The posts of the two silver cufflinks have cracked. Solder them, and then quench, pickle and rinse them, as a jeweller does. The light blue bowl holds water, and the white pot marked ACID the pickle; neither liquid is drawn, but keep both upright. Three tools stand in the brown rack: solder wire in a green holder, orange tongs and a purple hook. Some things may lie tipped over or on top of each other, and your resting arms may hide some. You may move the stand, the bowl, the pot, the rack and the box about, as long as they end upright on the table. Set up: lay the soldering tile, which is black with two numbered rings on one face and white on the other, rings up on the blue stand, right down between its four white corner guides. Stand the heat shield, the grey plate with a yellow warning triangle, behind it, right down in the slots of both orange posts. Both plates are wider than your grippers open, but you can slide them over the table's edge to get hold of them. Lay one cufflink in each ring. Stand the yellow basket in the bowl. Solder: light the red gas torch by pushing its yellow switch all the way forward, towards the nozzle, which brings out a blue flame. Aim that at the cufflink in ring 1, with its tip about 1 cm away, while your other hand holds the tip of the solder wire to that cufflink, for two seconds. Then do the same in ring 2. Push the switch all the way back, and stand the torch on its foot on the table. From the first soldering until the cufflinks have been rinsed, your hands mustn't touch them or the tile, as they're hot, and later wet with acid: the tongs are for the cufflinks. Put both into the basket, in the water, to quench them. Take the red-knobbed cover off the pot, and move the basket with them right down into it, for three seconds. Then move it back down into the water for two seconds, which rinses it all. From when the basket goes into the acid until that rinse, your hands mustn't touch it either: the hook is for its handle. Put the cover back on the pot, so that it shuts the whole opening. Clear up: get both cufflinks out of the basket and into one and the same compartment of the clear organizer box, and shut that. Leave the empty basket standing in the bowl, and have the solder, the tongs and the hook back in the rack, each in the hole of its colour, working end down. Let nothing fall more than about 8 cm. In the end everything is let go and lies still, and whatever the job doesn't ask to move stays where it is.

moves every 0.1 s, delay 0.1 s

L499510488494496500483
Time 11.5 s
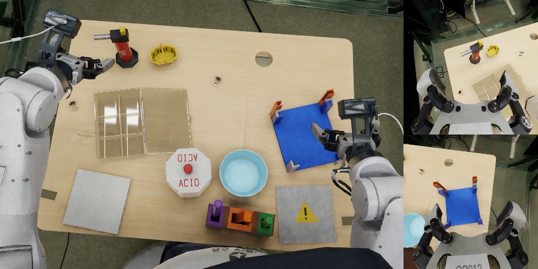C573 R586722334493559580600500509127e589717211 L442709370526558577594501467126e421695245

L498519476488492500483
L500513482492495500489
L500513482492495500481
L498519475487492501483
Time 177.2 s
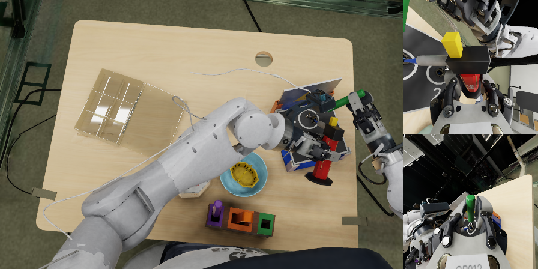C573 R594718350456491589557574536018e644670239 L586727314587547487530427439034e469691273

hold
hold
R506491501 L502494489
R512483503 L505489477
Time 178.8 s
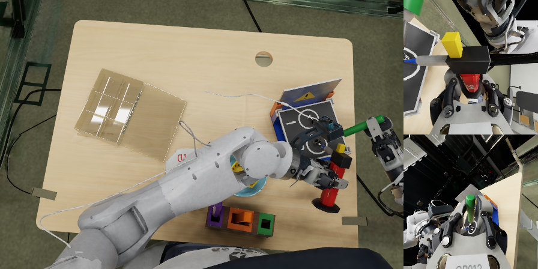C573 R601715333456491589557574536018e649662227 L589728299587547487530427439034e466696267

R497506498
R496505499
R494506499
R496505500
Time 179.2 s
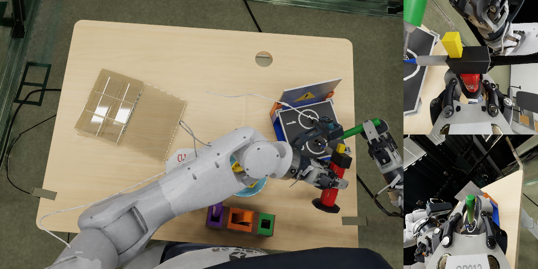C573 R600717332456491589557574536018e648663228 L589728298587547487530427439034e466696267

R498503500
hold
hold
hold
hold
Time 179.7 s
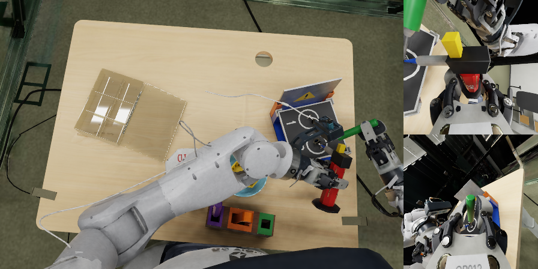C573 R599718332456491589557574536018e648664228 L589728298587547487530427439034e466696267

hold
hold
hold
hold
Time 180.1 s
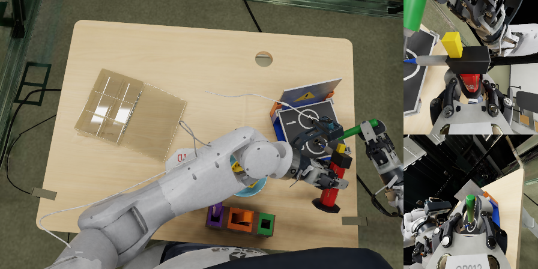C573 R599718332456491589557574536018e648664228 L589728298587547487530427439034e466696267

hold
hold
hold
hold
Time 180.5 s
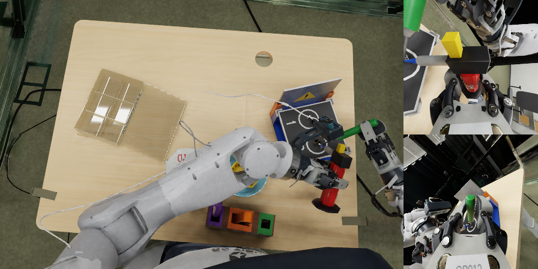C573 R599718332456491589557574536018e648664228 L589728298587547487530427439034e466696267

hold
hold
hold
hold
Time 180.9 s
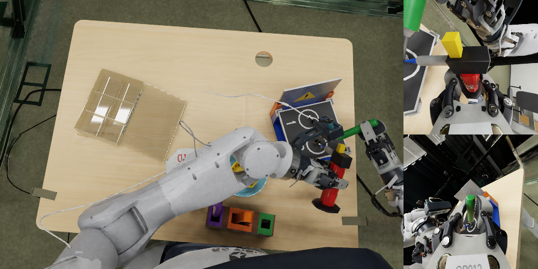C573 R599718332456491589557574536018e648664228 L589728298587547487530427439034e466696267

hold
hold
hold
hold
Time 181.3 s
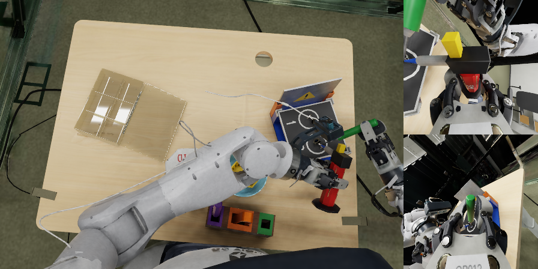C573 R599718332456491589557574536018e648664228 L589728298587547487530427439034e466696267

hold
hold
hold
hold
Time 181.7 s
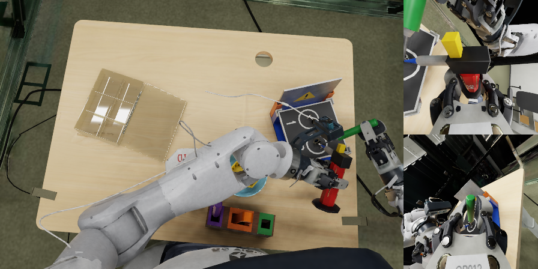C573 R599718332456491589557574536018e648664228 L589728298587547487530427439034e466696266

hold
hold
R506489502 L503483492
R512479504 L507465484501500500490
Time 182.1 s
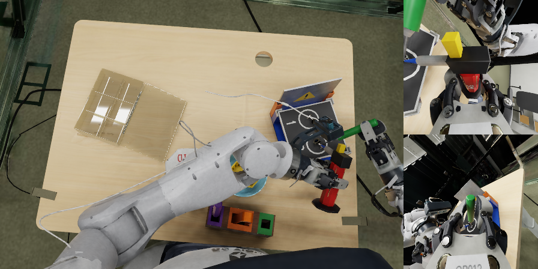C573 R599718332456491589557575535018e648663228 L589727298587547487530427439034e465696267

R508469499503498497490 L496461493509501496490
R498467492505495495490 L482470507515501493490
R485477483507492494490 L473484517516500493490
R477486478508490494490 L475488517516500493490
